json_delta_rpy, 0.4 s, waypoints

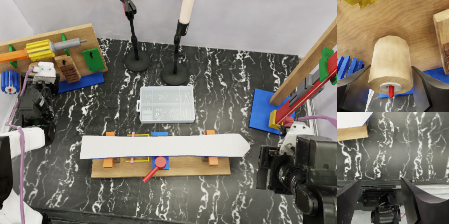R 204 -298 246, 49 1 -87, 1 -100 0, 60. L 483 435 140, 92 39 -8, 32 -84 -44, 55. Camera 57 -41 893, 41 3 -91, 10 -100 1

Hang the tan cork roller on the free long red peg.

{"right": {"position": {"x": 0.0, "y": 0.4, "z": -0.6}, "rotation": {"roll": 0.2, "pitch": -0.1, "yaw": -0.1}, "grip": 0.66}, "left": {"position": {"x": -0.1, "y": -0.4, "z": -1.7}, "rotation": {"roll": 0.4, "pitch": 0.8, "yaw": -0.4}, "grip": 0.15}}
